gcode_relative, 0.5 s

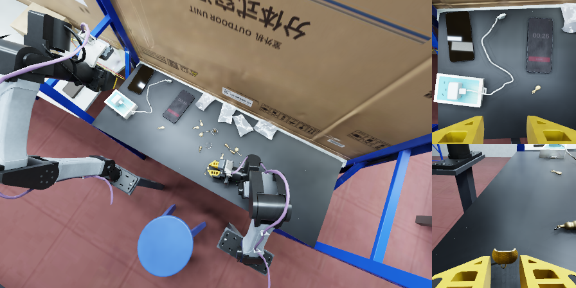R 218 -39 26, -23 96 -13, 97 23 -2, 16. L 275 350 322, 49 -2 -87, -3 -100 0, 26. Camera 108 -114 847, 25 12 -96, 47 -88 1

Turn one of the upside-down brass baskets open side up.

T1 G91 G1 X-0.6 Y-0.2 Z-0.1 A0.0 B0.0 C-0.3 S12.7
T2 G91 G1 X0.0 Y0.0 Z0.0 A0.0 B0.0 C0.0 S25.9
